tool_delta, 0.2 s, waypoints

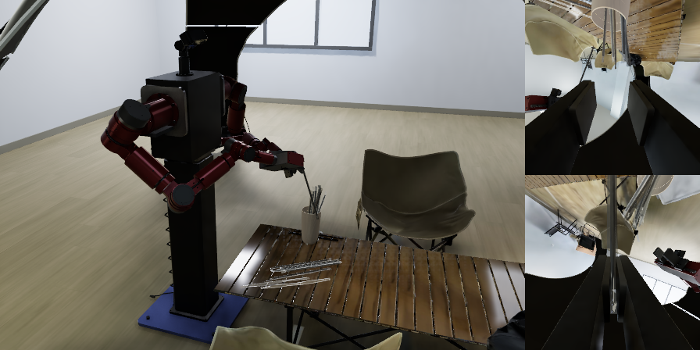R 143 589 1714, 71 37 60, -71 35 61, 4. L 158 690 1957, 49 21 -85, 84 16 52, 31. Camera 976, 0 34 94, 100 0 0

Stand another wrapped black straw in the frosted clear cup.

R452508550497506528499 L500500500500500500499
